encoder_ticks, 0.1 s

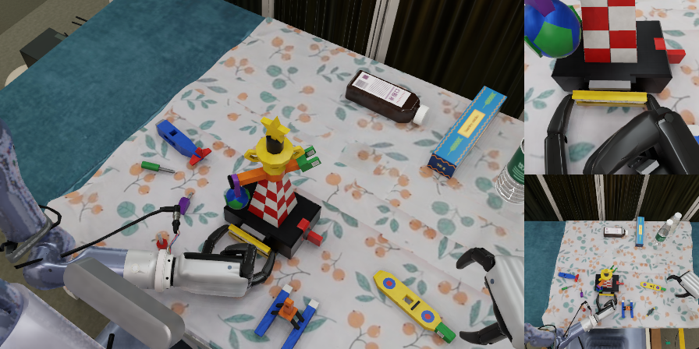R joints -7 -89 87 -79 -37 -46 -82, 373 -316 170, -9 64 -76, 84 46 29, 78, tips -36 47 130, -36 140 138, -33 84 80, -50 84 71, -68 90 65. L joints -46 -121 12 -62 90 69 114, 343 0 31, 79 4 -61, 3 -100 -4, 80, tips 46 43 130, 49 138 139, 39 83 80, 54 84 68, 70 91 59. Camera 9 -247 822, 48 32 -82, 55 -83 0
1969,1035,3035,1154,1630,1521,1110,78,-36,47,130,-36,140,138,-33,84,80,-50,84,71,-68,90,65,1527,674,2185,1339,3070,2836,3349,80,46,43,130,49,138,139,39,83,80,54,84,68,70,91,59

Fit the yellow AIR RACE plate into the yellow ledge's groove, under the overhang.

1969,1035,3035,1154,1630,1521,1110,83,-36,47,130,-36,139,138,-33,84,80,-50,84,71,-68,90,65,1498,724,2165,1253,3036,2790,3344,35,46,43,130,49,138,139,39,83,80,54,84,68,70,91,59
